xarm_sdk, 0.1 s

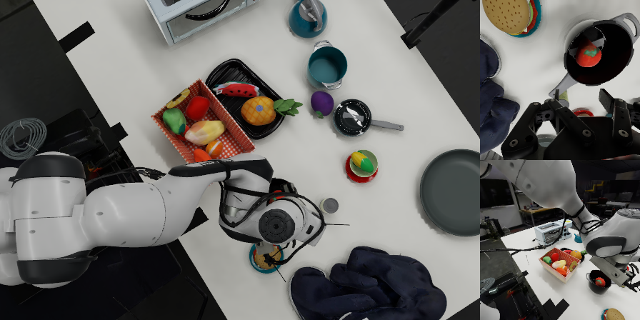R 572 -325 130, 26 -3 -97, 29 96 5, 68. Camera 440 -251 1375, 6 9 -99, 84 -55 0
arm.set_servo_cartesian([572.3, -324.6, 130.3, 177.3, 14.9, 162.7])
arm.set_gripper_position(661)

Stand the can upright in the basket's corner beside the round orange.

arm.set_servo_cartesian([593.6, -354.1, 130.9, 178.2, 22.9, 169.2])
arm.set_gripper_position(656)
